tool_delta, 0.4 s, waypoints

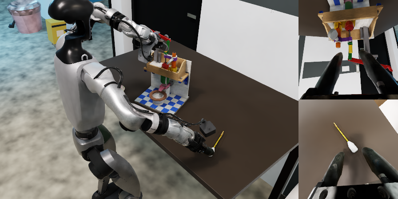R 211 736 681, 61 72 32, 48 -3 -88, 44. L 50 493 1023, 47 62 63, -81 1 59, 40. Camera 783, 0 60 80, 100 0 0

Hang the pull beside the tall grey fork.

R499501543504496504499 L500500500500500500501
